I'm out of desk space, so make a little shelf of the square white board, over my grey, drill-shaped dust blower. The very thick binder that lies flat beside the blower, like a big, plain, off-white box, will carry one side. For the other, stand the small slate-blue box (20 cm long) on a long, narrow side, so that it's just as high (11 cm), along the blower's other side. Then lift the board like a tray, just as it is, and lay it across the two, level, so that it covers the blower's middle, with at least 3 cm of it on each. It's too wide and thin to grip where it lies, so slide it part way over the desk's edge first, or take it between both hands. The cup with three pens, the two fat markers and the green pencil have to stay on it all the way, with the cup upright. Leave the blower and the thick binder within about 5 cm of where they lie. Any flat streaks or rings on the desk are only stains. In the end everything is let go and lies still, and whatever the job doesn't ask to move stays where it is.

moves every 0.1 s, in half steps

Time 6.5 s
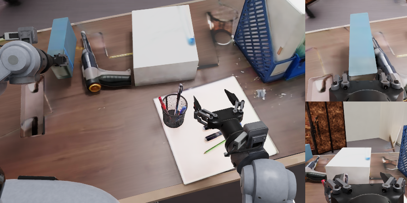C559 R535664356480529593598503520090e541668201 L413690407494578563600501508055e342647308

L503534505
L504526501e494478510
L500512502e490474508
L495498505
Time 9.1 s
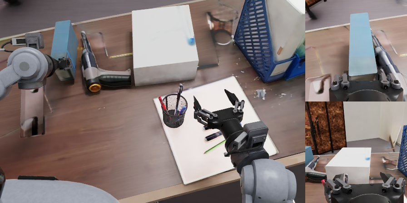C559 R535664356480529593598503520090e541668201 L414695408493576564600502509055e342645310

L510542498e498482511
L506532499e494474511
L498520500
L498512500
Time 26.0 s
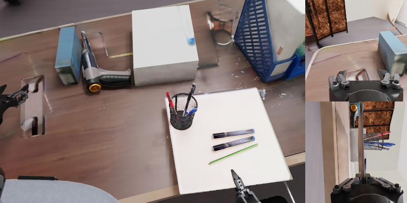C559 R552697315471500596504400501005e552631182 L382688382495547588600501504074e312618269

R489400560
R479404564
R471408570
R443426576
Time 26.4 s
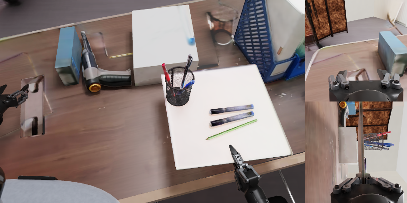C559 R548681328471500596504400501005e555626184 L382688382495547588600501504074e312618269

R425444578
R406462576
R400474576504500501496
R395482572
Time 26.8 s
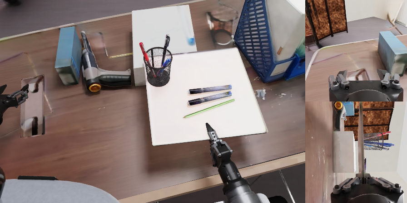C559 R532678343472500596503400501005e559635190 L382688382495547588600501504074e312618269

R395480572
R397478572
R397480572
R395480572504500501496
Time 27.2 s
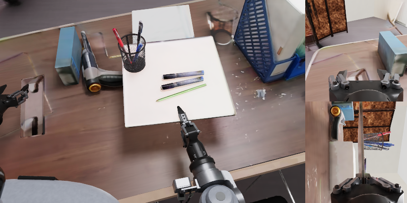C559 R512678357472501596502400502005e560651202 L382688382495547588600501504074e312618269

R397478572
R397476572507500503496
R399478572507500503496
R403484573e458586595
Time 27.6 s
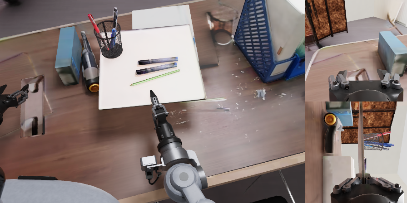C559 R492677372473500596503400501005e553671218 L382688382495547588600501504074e312618269

R403484573e454578598
R403482573
R403484571
R403486573504502501496
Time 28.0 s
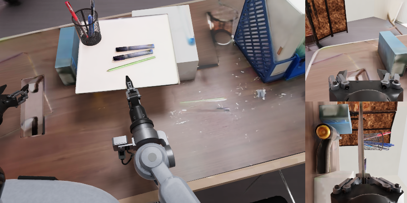C559 R472676386473499596503400500005e541685237 L382688382495547588600501504074e312618269

R403486573
R405488570
R409490571
R438506551
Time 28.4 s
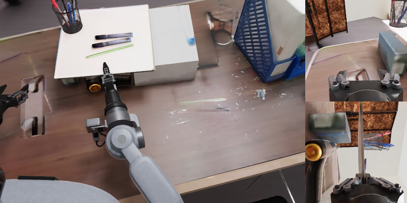C559 R454676399474499596504400500005e526692253 L382688382495547588600501504074e312618269

R464520531
R487524515
R495510507e505498515
R499494504e509496512
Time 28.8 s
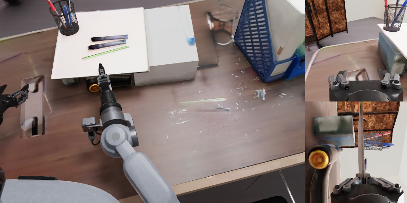C559 R451682402474499596504400500005e523693256 L382688382495547588600501504074e312618269

R501490504
R500486502
R500486502
R500486502
R500486502
R500486502
R500488502
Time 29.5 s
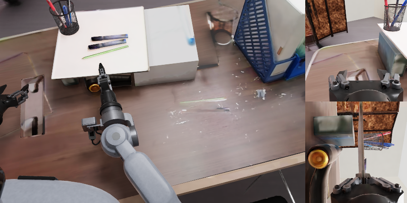C559 R451681402474499596504400500005e524693257 L382688382495547588600501504074e312618269

R500492502
R500496502
hold
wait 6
R500504500500502500496
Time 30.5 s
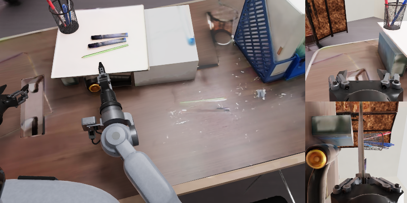C559 R451680402474498597503400499005e524693257 L382688382495547588600501504074e312618269

R500510500
R498516498
R498522498
R496522499498500498496
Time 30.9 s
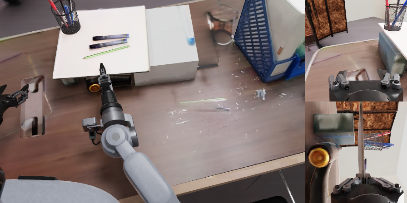C559 R451683403475497597503400498005e523693257 L382688382495547588600501504074e312618269

R496522499
R496516499
R498512498
R498508498
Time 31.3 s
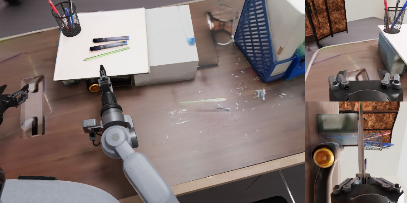C559 R451685403475498597502400498005e523693257 L382688382495547588600501504074e312618269

R498506498
R497504497
R497504497
R498502498
R498502498e505498505
R498502498
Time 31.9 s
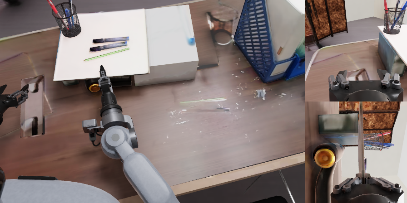C559 R451685403475498597503400499005e523693257 L382688382495547588600501504074e312618269

hold
hold
R500502498500502500521
R500504500500502500521
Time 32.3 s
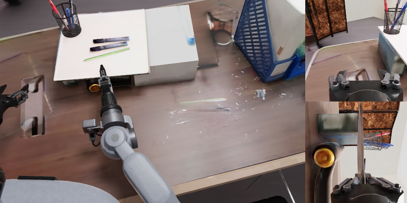C559 R451684403476497597503400498014e523693257 L382688382495547588600501504074e312618269

R497506497498500500516
R498508492496500501505
R503510477
R508514461
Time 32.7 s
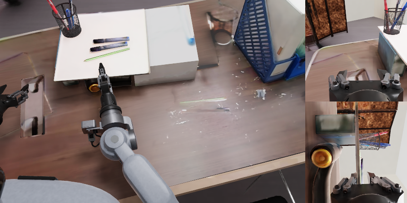C559 R451683400476497597503400498025e524692255 L382688382495547588600501504074e312618269

R513516440
R516514423
R517514418498498498519
R515512421498498498519
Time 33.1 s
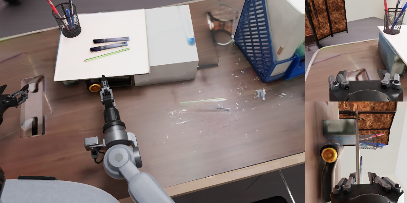C559 R455683386476496597503400497035e530691244 L382688382495547588600501504074e312618269

R512512442496500499518e504492434
R505512460496500501509e488496445
R506512482497500503505
R503514493
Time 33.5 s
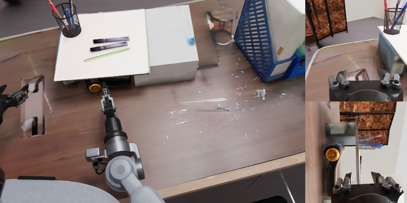C559 R456684380475497597503400497048e530690235 L382688382495547588600501504074e312618269

R502512498
R500512498
R500512498
R500512498
R500510498
R500510498
R500510498
R500510498
R500510498
R500508500
R500506500
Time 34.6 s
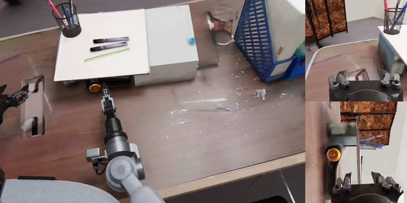C559 R456684379475497597503400498049e530689235 L382688382495547588600501504074e312618269

R502504500
hold
hold
hold
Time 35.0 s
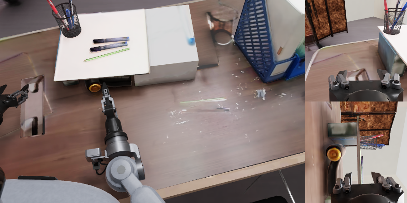C559 R456685379475498597503400498049e530689235 L382688382495547588600501504074e312618269

hold
hold
hold
hold
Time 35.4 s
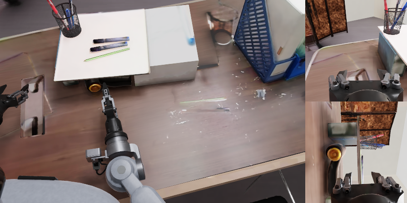C559 R456685379475498597503400498049e530689235 L382688382495547588600501504074e312618269

hold
hold
hold
hold
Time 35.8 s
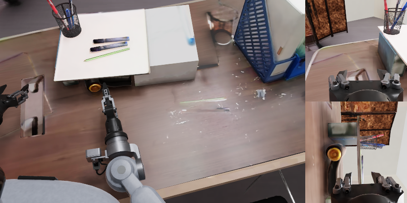C559 R456685379475498597503400499049e530689235 L382688382495547588600501504074e312618269

done
